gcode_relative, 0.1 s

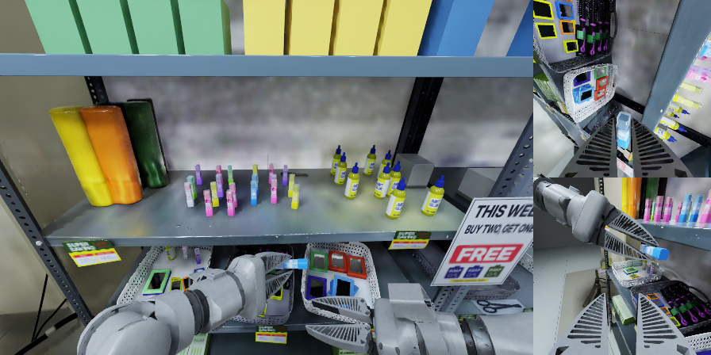R 330 -85 279, 35 87 -36, 93 -37 0, 50. L 413 -23 338, 68 -62 -40, 54 5 84, 24. Base. Camera 54 23 749, 89 0 -45, 0 -100 0

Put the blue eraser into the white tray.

T1 G91 G1 X0.0 Y0.0 Z0.0 A0.0 B0.0 C0.0 S50.0
T2 G91 G1 X-7.7 Y11.1 Z-16.5 A-1.3 B3.7 C2.6 S19.7
